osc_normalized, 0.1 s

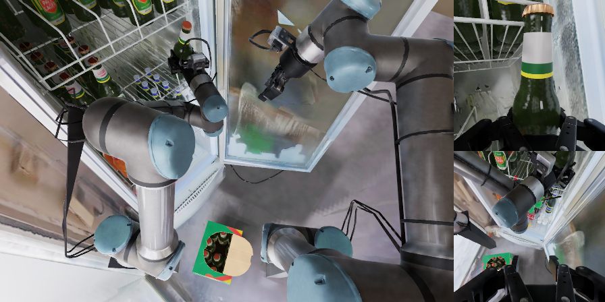R 376 -102 1195, 14 40 -91, 94 -33 0, 53. L 616 190 1131, 87 49 1, 48 -86 -14, 67. Camera -128 -7 1695, 51 1 -86, 5 -100 2

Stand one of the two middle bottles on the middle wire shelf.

[-0.019, -0.008, -0.027, 0.000, 0.000, 0.000, -0.20, 0.012, 0.016, -0.009, -0.027, 0.019, 0.000, 0.40]
